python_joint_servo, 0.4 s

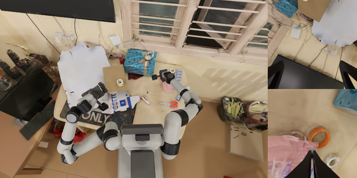R joints -42 39 -46 -84 -33 18 -60, 580 -219 91, 31 0 -95, 93 18 31, 3. L joints 41 73 126 -140 30 -35 -92, 280 254 468, 77 2 -63, -35 85 -40, 89. Camera -153 21 1267, 47 2 -88, -1 -100 -2
right.servo_j([-0.734, 0.683, -0.809, -1.470, -0.573, 0.320, -1.055])
right.gripper.move(0.003)
left.servo_j([0.721, 1.274, 2.194, -2.441, 0.521, -0.610, -1.604])
left.gripper.move(0.089)

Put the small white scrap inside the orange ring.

right.servo_j([-0.709, 0.528, -0.717, -1.294, -0.592, 0.475, -1.012])
right.gripper.move(0.000)
